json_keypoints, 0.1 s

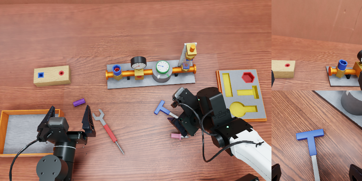R 260 -94 77, 43 45 -78, 72 -69 -1, 79. L 242 237 195, 100 -6 -6, -5 -99 11, 100. Camera 37 41 896, 35 1 -94, -3 -100 -2
{"right": {"points": [209.0, -148.6, 170.6, 224.5, -59.8, 77.3, 295.6, -128.3, 76.1]}, "left": {"points": [122.1, 244.5, 202.2, 238.5, 177.6, 201.5, 244.8, 297.1, 188.5]}}

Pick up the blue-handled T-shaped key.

{"right": {"points": [237.1, -119.3, 172.8, 238.2, -41.7, 69.1, 316.3, -100.3, 72.1]}}
